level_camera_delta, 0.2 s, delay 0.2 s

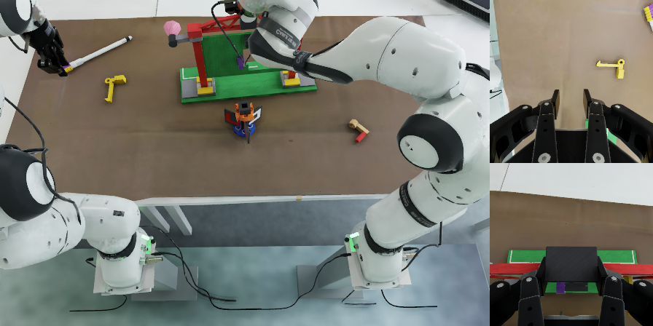R 5 729 824, -8 77 63, 99 0 12, 51. L -515 771 652, 1 100 0, -9 0 100, 35. Camera 1089, -1 91 42, 100 1 0

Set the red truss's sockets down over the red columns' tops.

R500506499499500500517 L500500500500500500501
